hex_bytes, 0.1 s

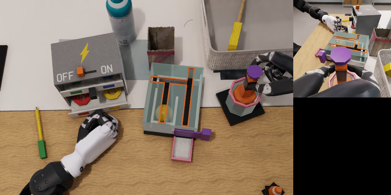R 178 727 336, -87 47 -13, -13 3 99, 18, tips -16 95 167, -15 140 176, -33 104 137, -39 104 115, -53 104 115. L -174 850 307, -18 46 87, 98 5 18, 16, tips 42 111 146, 41 157 144, 50 117 106, 63 116 91, 86 113 82. Camera 876, -6 92 38, 100 6 0

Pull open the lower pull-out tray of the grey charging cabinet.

85B7FB7D0800800800FFF8008008008008008008008008008008008008008008007C87FB79A800800800F59800800800800800800800800800800800800800800800
